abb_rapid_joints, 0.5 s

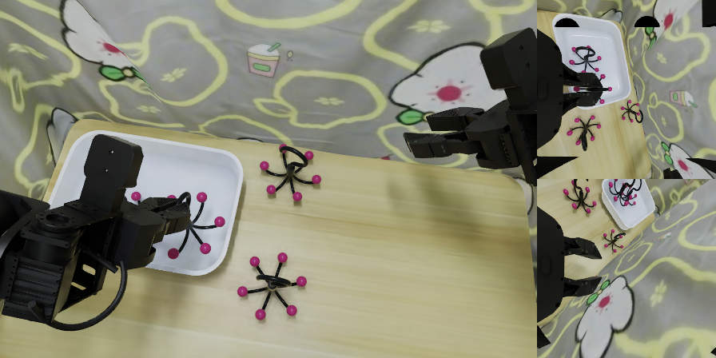R joints -64 -64 42 -116 -98 76 -10, 485 -190 227, 40 40 -82, 71 -71 0, 46. L joints 49 92 54 -156 143 29 69, 309 176 201, 47 -13 -87, -25 -97 0, 8. Camera 157 10 772, 36 5 -93, 14 -99 0
T_ROB_R: MoveAbsJ [-64.0,-64.1,42.3,-115.5,-98.2,76.1,-10.4], vmax, fine, tool0;
T_ROB_R: g_MoveTo 46.4;
T_ROB_L: MoveAbsJ [49.5,92.0,53.5,-156.2,143.5,29.4,68.7], vmax, fine, tool0;
T_ROB_L: g_MoveTo 8.3;

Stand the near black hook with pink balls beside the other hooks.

T_ROB_R: g_MoveTo 47.1;
T_ROB_L: MoveAbsJ [45.7,114.7,61.5,-147.3,151.7,30.9,56.1], vmax, fine, tool0;
T_ROB_L: g_MoveTo 0.0;
